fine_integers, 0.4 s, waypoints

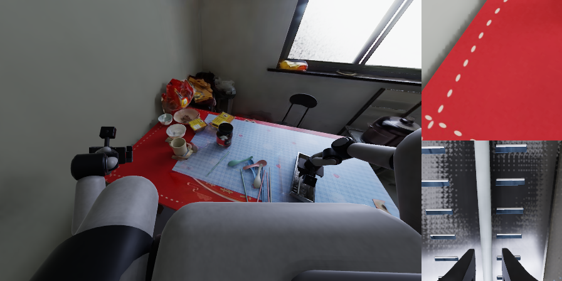R 403 -419 24, 0 -1 -100, 53 85 -1, 14. L 410 468 200, 70 33 -63, 25 -94 -22, 89. Base. Camera 61 59 627, 71 1 -71, 1 -100 0
40280,-41913,2419,8708,30180,-211,1433,41014,46757,19999,-25856,-1981,-11507,8928,0,0,0

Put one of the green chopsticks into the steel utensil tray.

40269,-41631,2363,8635,30203,-97,1462,41028,46758,20008,-25847,-1977,-11509,8927,-3,-5,3
